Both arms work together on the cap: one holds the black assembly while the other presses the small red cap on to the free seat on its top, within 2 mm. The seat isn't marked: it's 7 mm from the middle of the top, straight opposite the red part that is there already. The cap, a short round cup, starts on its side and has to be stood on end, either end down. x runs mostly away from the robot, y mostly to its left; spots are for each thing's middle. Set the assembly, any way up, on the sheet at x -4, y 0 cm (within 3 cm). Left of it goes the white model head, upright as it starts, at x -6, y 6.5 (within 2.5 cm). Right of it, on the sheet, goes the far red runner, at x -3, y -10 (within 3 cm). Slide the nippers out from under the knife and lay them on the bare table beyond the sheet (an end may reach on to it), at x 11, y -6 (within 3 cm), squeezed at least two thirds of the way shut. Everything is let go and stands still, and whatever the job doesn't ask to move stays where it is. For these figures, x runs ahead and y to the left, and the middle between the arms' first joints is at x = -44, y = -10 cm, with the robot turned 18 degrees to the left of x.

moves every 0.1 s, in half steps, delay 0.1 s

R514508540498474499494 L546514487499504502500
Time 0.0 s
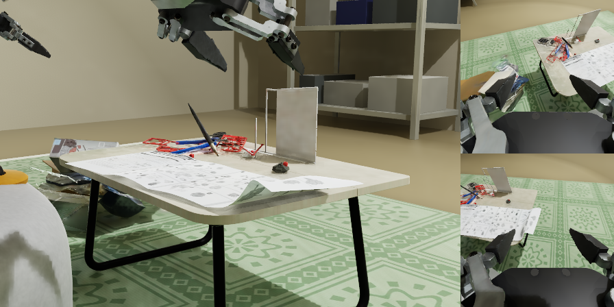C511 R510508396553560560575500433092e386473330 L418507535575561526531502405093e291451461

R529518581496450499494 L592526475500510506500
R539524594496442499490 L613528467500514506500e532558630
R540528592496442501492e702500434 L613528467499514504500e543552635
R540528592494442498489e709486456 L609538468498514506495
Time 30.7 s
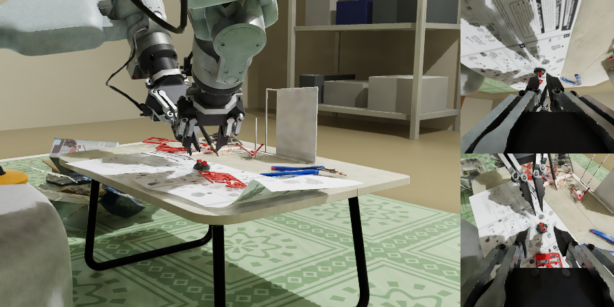C511 R492539470487568572598500517042e491455332 L488543481536576446588491546013e372496505

R525418409504512499500 L501466509542526474500
R533438397502514501500e457398419 L506466514545528472500e478472550
R533444397504514499500e454390429 L510464514544528474500e484466558
R535454391503514499500 L514468517543530476510
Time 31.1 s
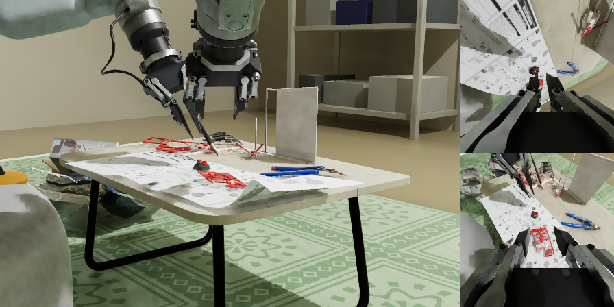C511 R499525450495566575600500507042e484434315 L489537484543583464590462521013e367492513

R537460390501514498500 L516470516543530476510
R540466389503514499500 L519474521543530478513
R536474386502514501500 L519476519542532480509
R538482380498510499500 L524480524544532480511
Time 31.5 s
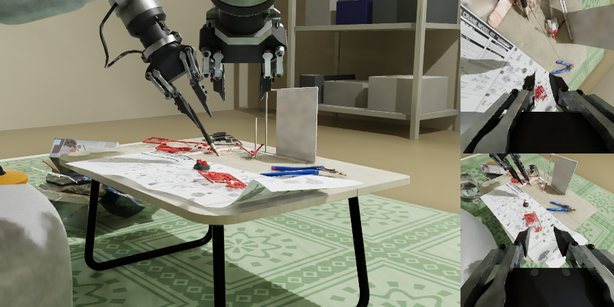C511 R506517427503564577600500497042e476410307 L492532489551584481583447486026e367487520

R542482381498506499500 L526484523543534482508e508472534
R529490429 L528490524540534486511
R514498477e503478509 L529494526542534486507
R499494504e508490507 L529502526543534489510
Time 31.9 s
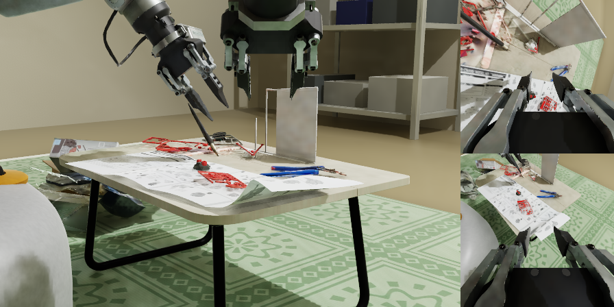C511 R512515409506565575600500493042e472395307 L499529495558581494568447449038e369482527

R501492504 L529508526543534491507
R502492507 L531512527542534494510
R502492507 L531518527541536496507
R502492507 L533524523543536497500
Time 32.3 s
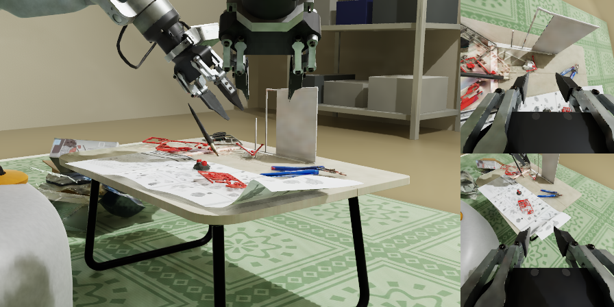C511 R512515408506566575600500493042e472394308 L505531501563577504548465419049e373478531

R502492507 L526534523544534499500
R502492507 L523540514541536503500
R501494504 L520542510542536505500
R501496503 L510526507524518503500
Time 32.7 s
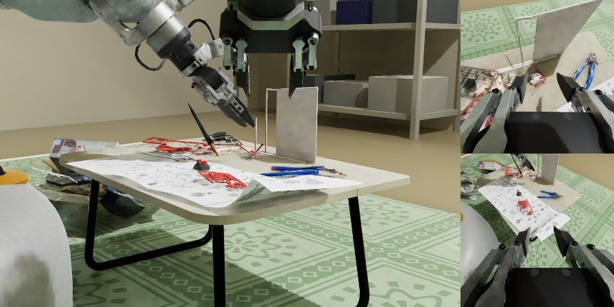C511 R512515409506565576600500493042e472394308 L511537505566575511523494403052e378474534

L503510499506504502500e512486508
Le506488508
hold
hold
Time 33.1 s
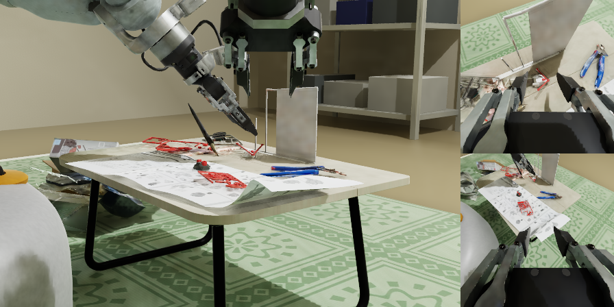C511 R512514409506565576600500493042e472394308 L512539505566574513518501402052e382471536

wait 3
L501514503498502499500
L503526505
L499534508502504501500
L501534503e510486509
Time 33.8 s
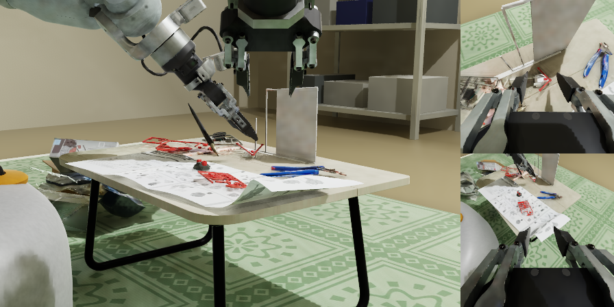C511 R512514409506565576600500493042e472394308 L513542506566574512517501401052e382471536

L500534500e514486509
L501530503
L500520500500502500492
L501506498500502500492
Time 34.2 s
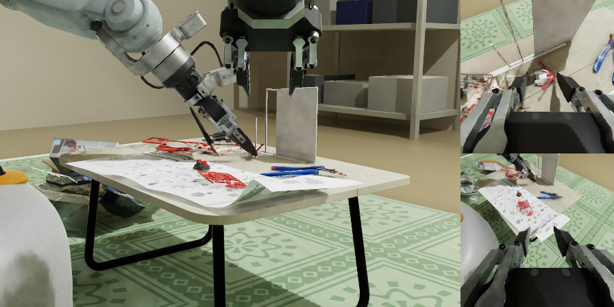C511 R512514409506565576600500493042e472394308 L513548506566574511516501401051e383470537

L501500498500502500484
L501500498500502500484
L500500500500500500484
L502500501500500500484
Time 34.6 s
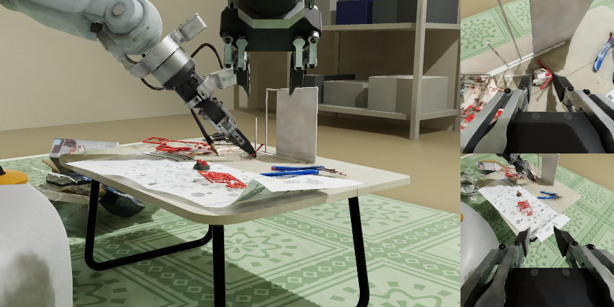C511 R512514409506565576600500493042e472394308 L513549506566574511515501401034e383470537

L502498501500500500484
L500500500500500500492
L501500498500500500492
L501486498500500500492
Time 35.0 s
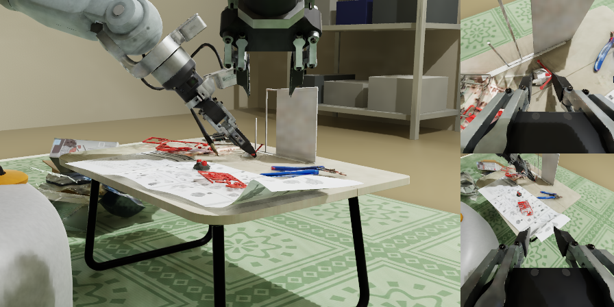C511 R512514409506565576600500493042e472394308 L513549506566574511515501401033e383470537

L501474498
L500462487
L497456478
L498472479e503486509
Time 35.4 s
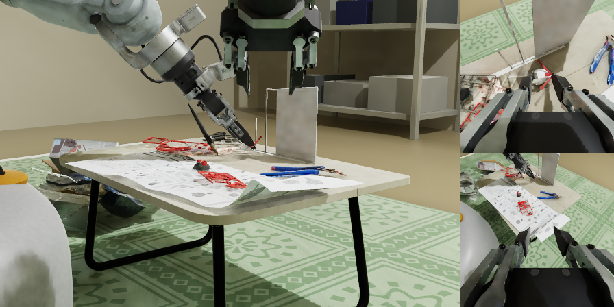C511 R512514409506565576600500493042e472394308 L512545506565575512516501401033e383469537

L504486489e506488508
hold
hold
hold
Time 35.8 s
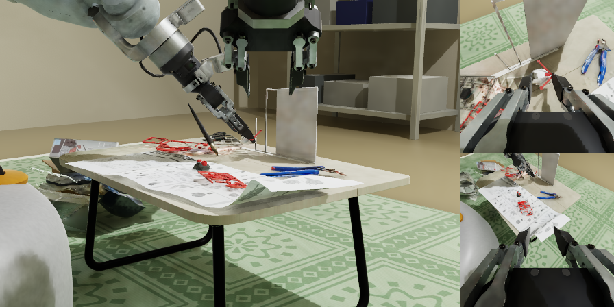C511 R512514409506565576600500493042e472394308 L512542504566574511515501401033e383468538

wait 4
L477494480500494500490
L456488461500488500490
L448488439498490499490
L470488457498494499490
L462494467498494499490
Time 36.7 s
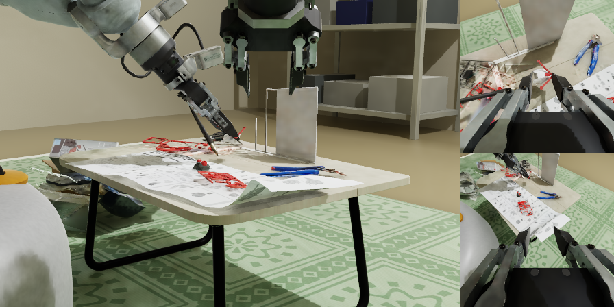C511 R512514409506565576600500493042e472394308 L504540498565574516523502403033e380471537

L445498476498488499490
L431504467498488499490
L453500475498494499490
L462512482498496499490
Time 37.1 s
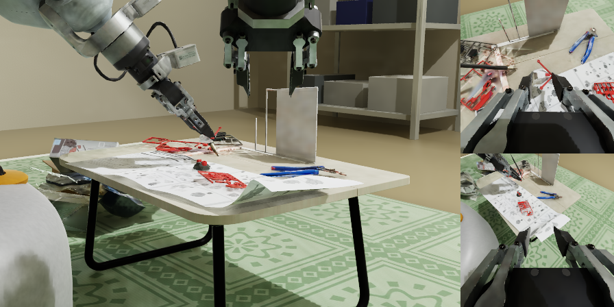C511 R512514409506565576600500493042e472394308 L493540493564574521530501405033e375474535

L464518493500494500490
L460524487499494502490
L471514491e477516486
L475514492500498500490
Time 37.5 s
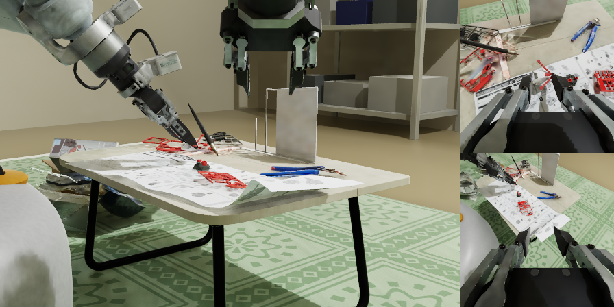C511 R512514409506565576600500493042e472394308 L486543491563574523534501406033e371475533

L480512496
L487508496500496500490
L490510497
L497512495
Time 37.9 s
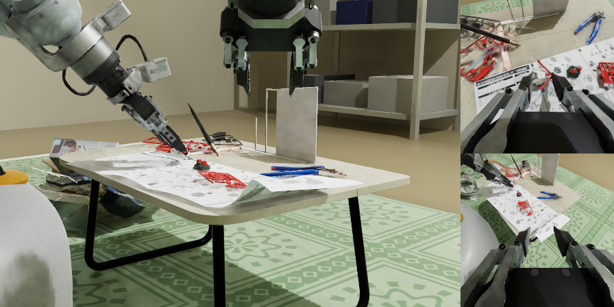C511 R512514409506565576600500493042e472394308 L483545490562574525536501407033e368477532

L501510498
L500512500
L502514501
L500512500
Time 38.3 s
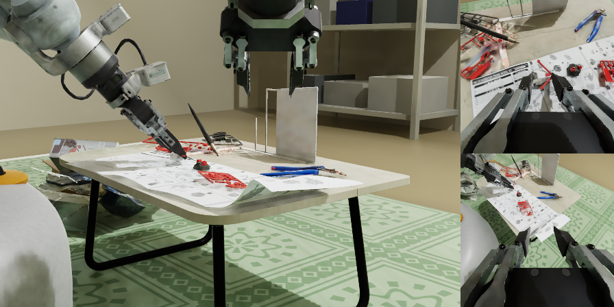C511 R512514409506565576600500493042e472394308 L483547490562574525536501407033e368477531

L500506500500500500519
L501502498500500500519
L501502498500500500515
L500502500500500500505
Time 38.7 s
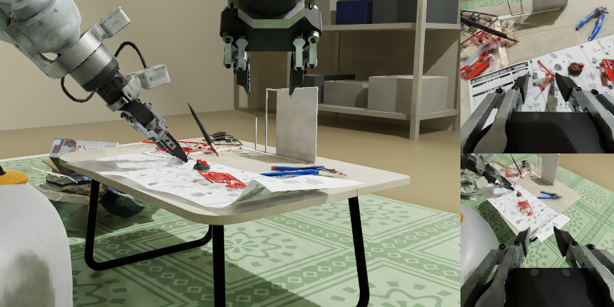C511 R512514409506565576600500493042e472394308 L482548490562574525536501407047e368478531

L500504500
hold
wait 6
L496476499
L490454497
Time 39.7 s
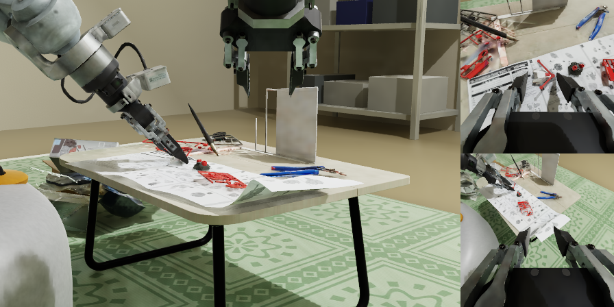C511 R512514409506565576600500493042e472394308 L482548490562575525536501407051e368477531

L487420494
L484402491
L472398483e475498500
L457404476e466504493
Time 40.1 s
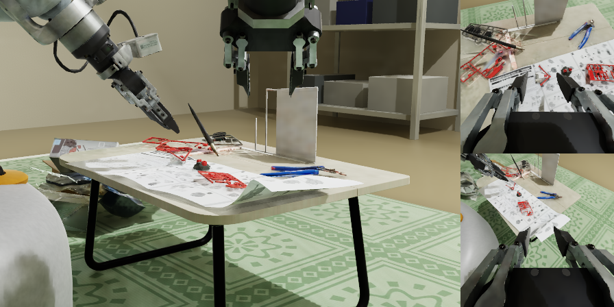C511 R512514409506565576600500493042e472394308 L478533489561575525537502407051e367475533

L467446479
L492478491
hold
hold
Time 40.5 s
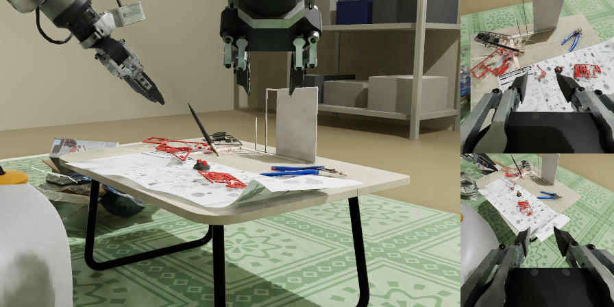C511 R512514409506565576600500493042e472394308 L474524486562574525536501407051e363476532

hold
hold
hold
hold
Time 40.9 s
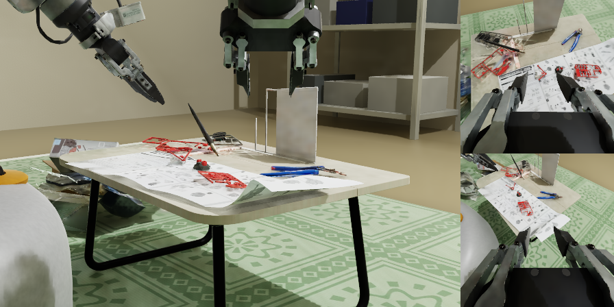C511 R512514409506565576600500493042e472394308 L474524487562574525536501407051e363476532

hold
hold
hold
hold
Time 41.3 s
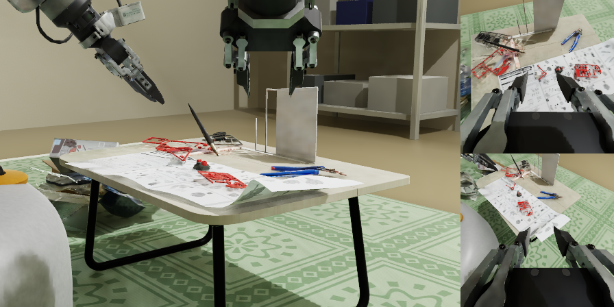C511 R512514409506565576600500493042e472394308 L474524486562574525536501407051e363476533

hold
hold
hold
hold
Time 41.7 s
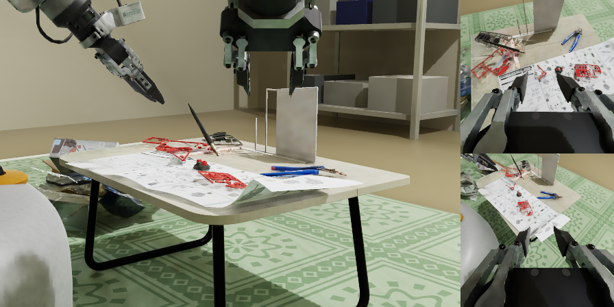C511 R512514409506565576600500493042e472394308 L474524486562574525536501407051e363476533

done
